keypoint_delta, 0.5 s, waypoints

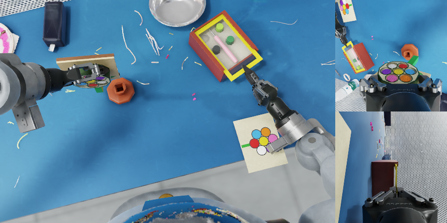R 215 959 392, -58 0 82, -1 -100 0, 3. L -178 811 313, 42 82 39, -87 48 -9, 90. Camera 1021, 0 96 27, 100 0 0

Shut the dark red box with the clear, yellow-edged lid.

R500502502498523499497477499 L500500500535480504465520496
